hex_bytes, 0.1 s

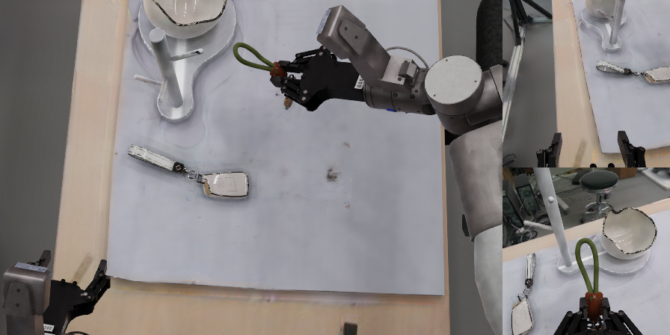R 44 953 367, -80 52 29, 39 8 92, 17. L -240 980 105, 14 58 80, 99 1 -17, 70. Camera 1108, 0 97 24, 100 0 0

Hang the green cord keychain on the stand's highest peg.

8827BE82082B8C97E7FFF800800800800800800000
